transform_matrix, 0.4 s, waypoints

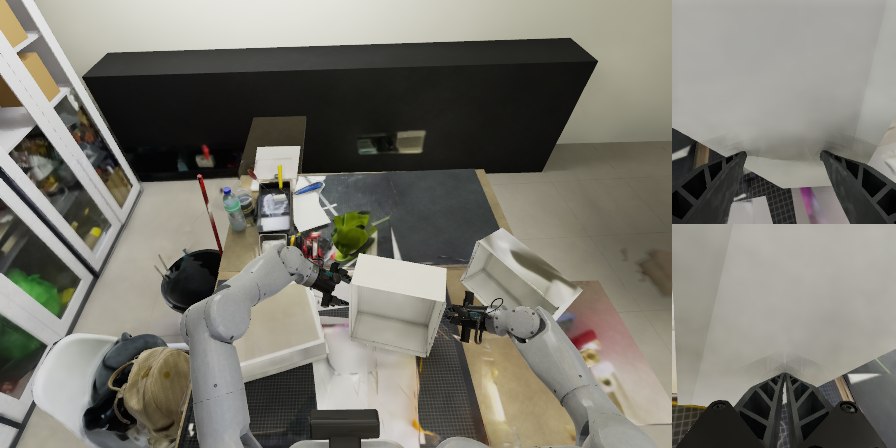R 443 -291 202, 46 70 -55, 87 -22 44, 0. L 506 -26 207, -4 -77 -63, -95 23 -22, 60. Camera -79 -4 1174, 68 2 -74, 0 -100 -3
right matrix: -0.187 0.868 0.460 0.443 0.678 -0.225 0.700 -0.291 0.711 0.443 -0.547 0.202; gripper: 0.000
left matrix: -0.320 -0.946 -0.042 0.506 -0.589 0.233 -0.774 -0.026 0.742 -0.223 -0.632 0.207; gripper: 0.060

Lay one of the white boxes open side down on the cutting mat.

right matrix: -0.206 0.862 0.464 0.445 0.671 -0.221 0.708 -0.278 0.713 0.457 -0.532 0.208
left matrix: -0.327 -0.944 -0.037 0.503 -0.582 0.232 -0.780 -0.036 0.745 -0.234 -0.625 0.214; gripper: 0.059
